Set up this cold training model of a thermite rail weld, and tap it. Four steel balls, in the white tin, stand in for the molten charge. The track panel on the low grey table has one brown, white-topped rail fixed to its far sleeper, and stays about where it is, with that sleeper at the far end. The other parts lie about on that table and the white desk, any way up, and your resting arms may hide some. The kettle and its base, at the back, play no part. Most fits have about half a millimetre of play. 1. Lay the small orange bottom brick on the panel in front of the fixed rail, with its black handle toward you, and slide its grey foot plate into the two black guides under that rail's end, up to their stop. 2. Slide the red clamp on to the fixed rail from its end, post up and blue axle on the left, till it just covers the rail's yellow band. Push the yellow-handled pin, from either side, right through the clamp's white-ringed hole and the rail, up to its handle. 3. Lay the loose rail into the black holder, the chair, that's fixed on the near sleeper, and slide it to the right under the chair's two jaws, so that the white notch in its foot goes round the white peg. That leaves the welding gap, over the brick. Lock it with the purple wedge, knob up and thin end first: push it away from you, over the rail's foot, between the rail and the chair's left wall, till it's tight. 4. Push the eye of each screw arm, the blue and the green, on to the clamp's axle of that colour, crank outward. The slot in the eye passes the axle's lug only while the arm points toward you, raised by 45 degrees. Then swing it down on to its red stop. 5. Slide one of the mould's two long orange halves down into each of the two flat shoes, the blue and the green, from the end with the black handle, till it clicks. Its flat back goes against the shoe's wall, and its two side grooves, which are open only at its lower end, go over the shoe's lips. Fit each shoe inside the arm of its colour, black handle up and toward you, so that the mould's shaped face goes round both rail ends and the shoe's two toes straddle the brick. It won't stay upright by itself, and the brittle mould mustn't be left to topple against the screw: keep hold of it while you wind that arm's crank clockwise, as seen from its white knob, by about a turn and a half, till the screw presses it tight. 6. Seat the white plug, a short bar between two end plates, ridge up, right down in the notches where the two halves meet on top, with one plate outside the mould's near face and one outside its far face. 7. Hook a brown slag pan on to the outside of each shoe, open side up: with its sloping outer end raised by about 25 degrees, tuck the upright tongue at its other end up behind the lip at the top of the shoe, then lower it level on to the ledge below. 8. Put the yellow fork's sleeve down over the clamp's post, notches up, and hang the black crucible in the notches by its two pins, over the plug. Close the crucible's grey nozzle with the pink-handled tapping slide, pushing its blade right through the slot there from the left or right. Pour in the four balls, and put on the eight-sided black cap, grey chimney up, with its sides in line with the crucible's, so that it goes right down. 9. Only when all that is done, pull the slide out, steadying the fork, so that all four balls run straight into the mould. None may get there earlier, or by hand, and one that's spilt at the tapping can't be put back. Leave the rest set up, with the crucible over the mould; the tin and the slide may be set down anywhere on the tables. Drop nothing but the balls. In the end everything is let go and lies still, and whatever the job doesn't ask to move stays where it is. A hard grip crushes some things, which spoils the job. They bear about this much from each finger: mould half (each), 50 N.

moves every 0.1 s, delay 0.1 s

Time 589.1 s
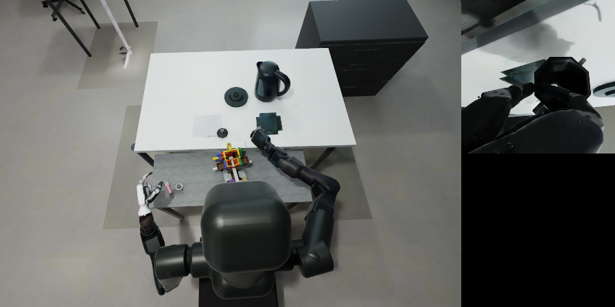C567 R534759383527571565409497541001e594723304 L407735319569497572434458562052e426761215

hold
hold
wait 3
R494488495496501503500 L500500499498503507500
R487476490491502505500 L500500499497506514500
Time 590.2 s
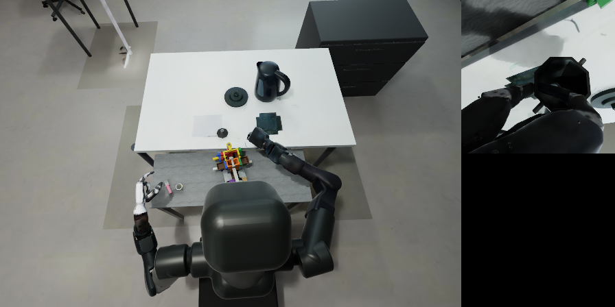C567 R528749376522584549410498544001e593717307 L408735319574515565448450570052e417758215

R483473481488497504500 L501505499496507513500
R487477487493497503500 L499504500496505511500
R485476488493497505500 L500504500497506512500
R483478481488498507500 L502506501496507515500e484491506
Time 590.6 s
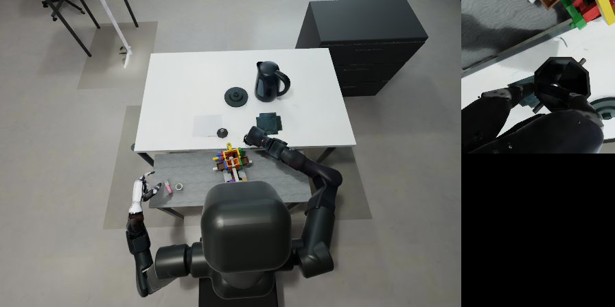C567 R523741368516592536409500542001e592712311 L408736319575529559461447575052e409754215

R481476482487497508500 L502508503496508517488e481490509
R478474485488497510500 L502507505497509517488
R478476487488498511500 L501508506497509517495
R478478488488499511500 L502511506497508517500
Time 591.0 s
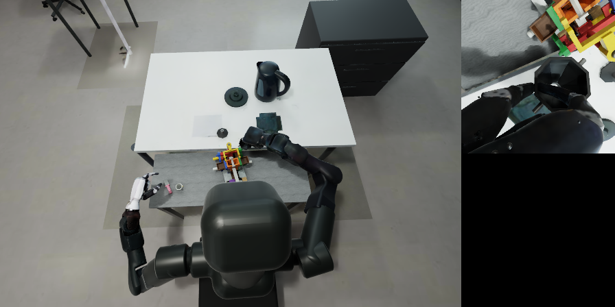C567 R517733360505598517408498538001e590708313 L409739320572549549482445582041e403750217

R477479488487499511500 L502514506497508517500
R476480487487499512500e492489508 L502515506498508517500
R476481485487500511500e493489507 L500517505499508518500
R478482484488500510500 L499519503500508518500e462462503
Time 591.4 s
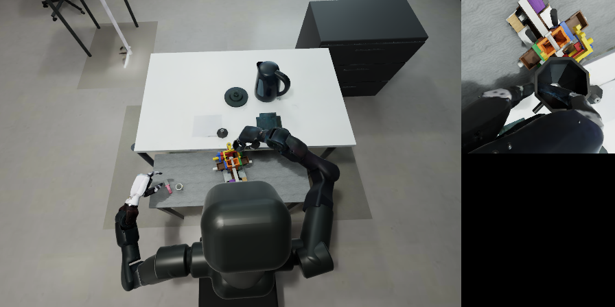C567 R509725353489599496408492538001e587706315 L409745322563567540503447585041e395745221

R482490483486500508500 L497522501501507517500e446438502
R483498480484501507500 L495529495499509519500
R488510485483503505500 L495537491496509520500
R492519489483504505500e499509498 L497536492497508519500
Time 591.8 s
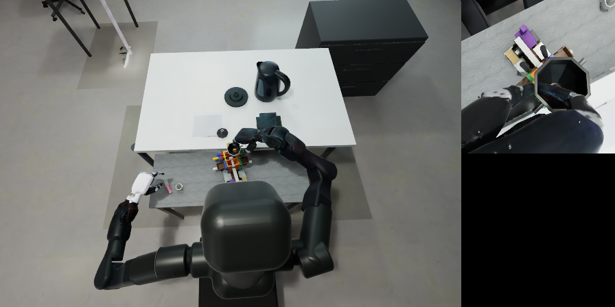C567 R503721346480595477409490541001e585705316 L408753323549580536524448582041e381729223

R497527493483506504500e502511495 L500530496499508517500
R501529498485507503500 L501529498499508516500e492488515
R502524501488507503500 L500527500500508517500e492488516
R501521500490506502500 L500527500499507517500
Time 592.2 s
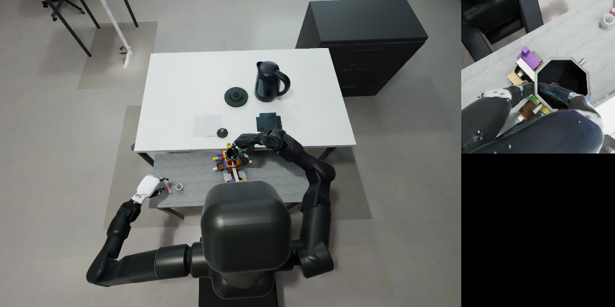C567 R502729343474588460413496548001e585709315 L409766321532590530544458580041e377724227

R499512499494503502500 L500524501499507517500
R498506499497501501500 L500522502500507516500
R498502500e502496501 L499520502501508516500e494489518
R497500500e502495501 L499518502501507515500e493486519
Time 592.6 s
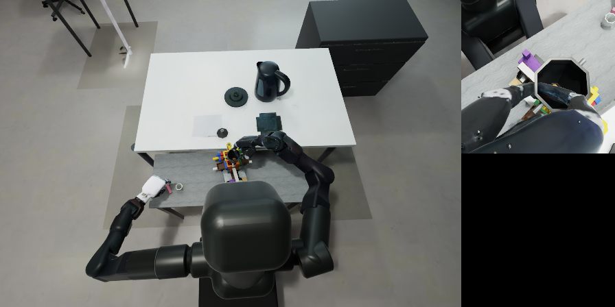C567 R502733343470584454415498552001e585712314 L409776321512596527560471575041e376722232

L499511500500506511500
L498506503501505509500
L497506502501505510500
L498507501501504509500e495489512
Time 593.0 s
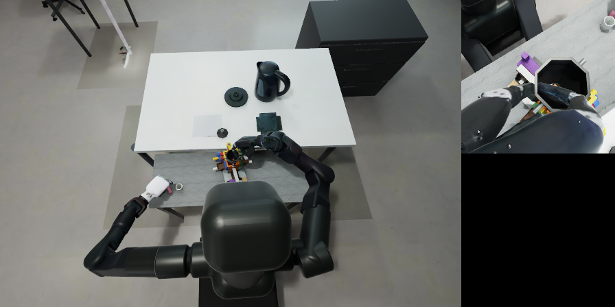C567 R501733343471584454414498552001e585712314 L409781321499596526570481569041e375720237

L499505501501503506500e495487512
L498504500501505508500
L497505502501506509500
L497505502501506509500
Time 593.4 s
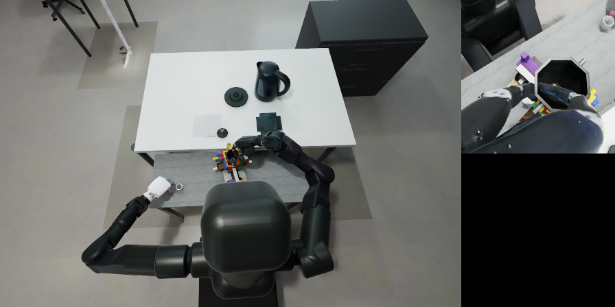C567 R501733343470584454415498552001e585711314 L408784321490596528575489565041e373717240

L498504501501504507500
L499502500501501504500e498493506
Re503496500 Le498493505
Re503496500
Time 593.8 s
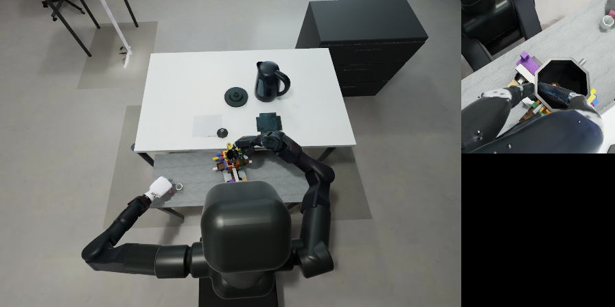C567 R501733343470584454415498552001e585711314 L407786321484594529578494562041e373716242

hold
hold
hold
hold
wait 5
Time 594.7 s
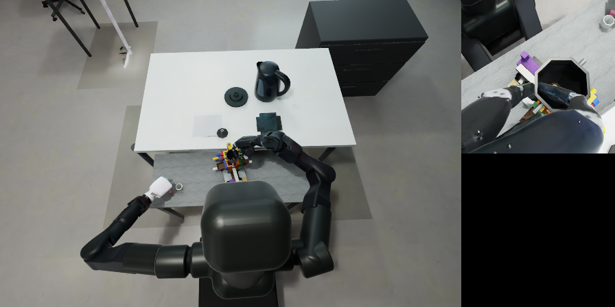C567 R501733343470584454415498552001e585710314 L407785321483594529578495562041e373715242

R500506503
R499511506501499501500
R499514507
R499515506500499500500
R498511503
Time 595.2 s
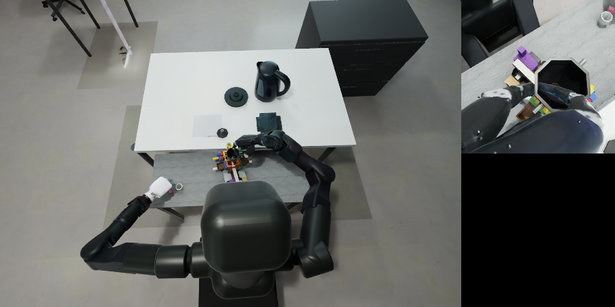C567 R502735346470584455414497552001e585711314 L407785321483594529578495562040e373715242

R498509502
R498509501
R499509501
R499509500
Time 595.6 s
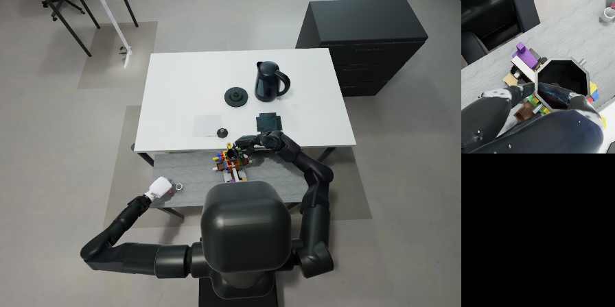C567 R502738347470584455414497551001e584712314 L407785321483594529578495562040e373715242

R498510500
R498509500
R499509499
R499506499
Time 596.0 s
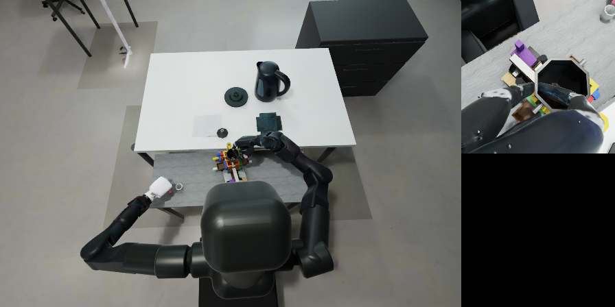C567 R502741347470584455414497551001e584713314 L407785321483594529578495562040e373715242

R499504499
R499502499
R499502499
R499502499
R499501499
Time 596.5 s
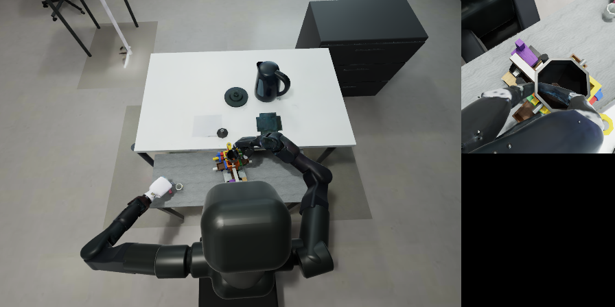C567 R502742347471584454414498551001e584714314 L407785321483594529578495562040e373715242

hold
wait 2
R499501499499498502500
R499500498499496503500
R500503499
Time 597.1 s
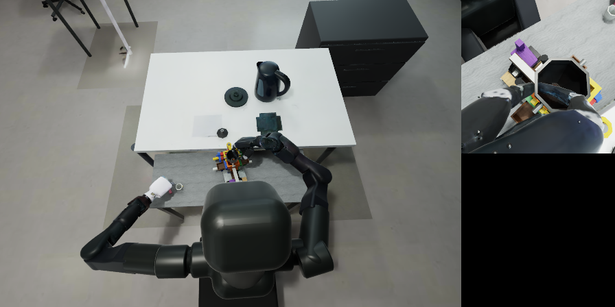C567 R501743347470584454413496549001e583714313 L407785321483594529578495562040e373715242

R500505500500500500500
R500506500
R501506499
R500506500
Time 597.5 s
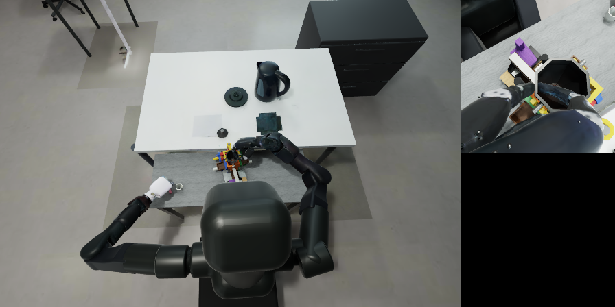C567 R501744347470583454413496549001e583715313 L407785321483594529578495562040e373715242

R500505500
R500505500
R500505500
R501504501
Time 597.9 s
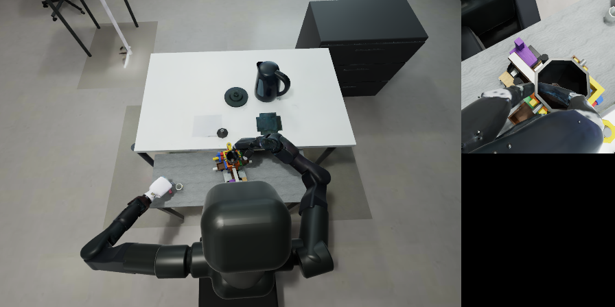C567 R501745347470583454412495548001e583716313 L407785321483594529578495562040e373715242

R501504501
R500504501
R501504501
R501503500
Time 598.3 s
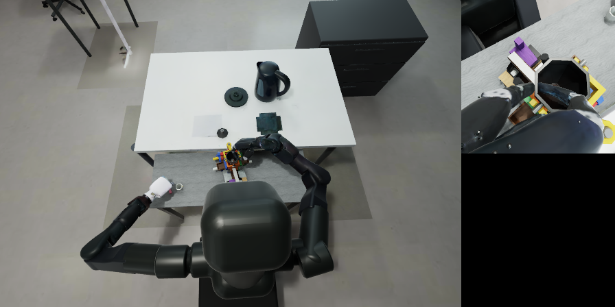C567 R501746347470583454412495548001e583716313 L407785321483594529578495562040e373715242

R501501500
hold
R500500500500500500533 L500505503500501499500
R499500500500500500533 L499511505
R499500500500500500521 L498514505
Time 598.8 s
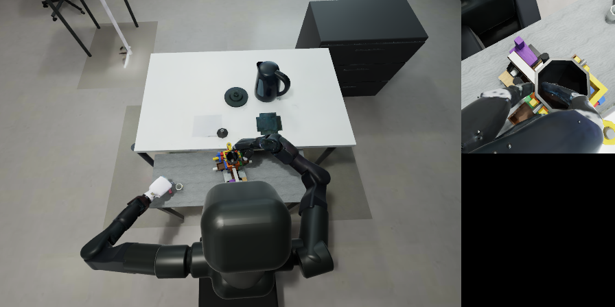C567 R501746346470583454413496548017e583717313 L407785322484594530578494562040e373715243

R499500500500500500505 L501515503
L502512502e503503510
L501511502e502500511
R500497501 L500506502
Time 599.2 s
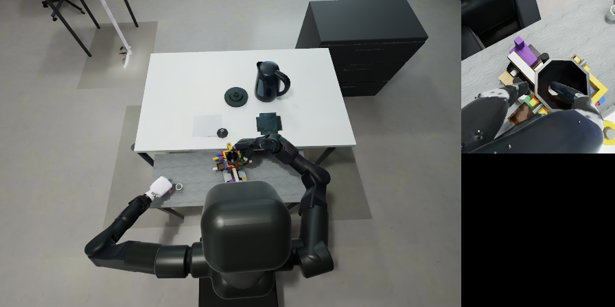C567 R501746346470583454413495548027e583717313 L407790323484594529579494561040e374718245

R501494502 L499502502
R502490503 L500501502500500500463
R503487503 L500503501500500500463
R504482505 L500504500500500500490
